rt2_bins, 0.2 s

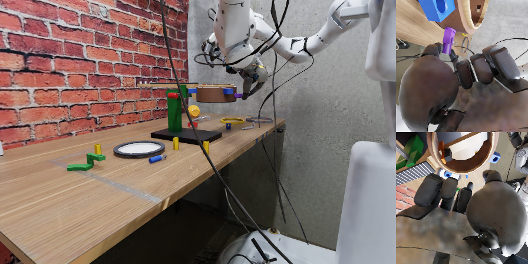R 429 40 307, -23 15 -96, -77 -63 8, 32, tips -66 -142 229, -62 -182 228, -30 -140 134, -6 -137 139, 10 -146 127. L 326 13 189, 62 -37 -69, -13 -92 38, 15, tips -56 158 215, -55 182 216, -28 153 120, -7 157 116, 12 161 110. Camera 28 820 242, 52 -83 -22, -85 -53 0

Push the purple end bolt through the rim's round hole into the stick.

0 128 128 128 128 128 128 163 128 128 128 128 128 128 128 128 128 128 128 128 128 128 128 126 129 130 122 129 129 255 128 128 128 128 128 128 128 128 128 128 128 128 128 128 128
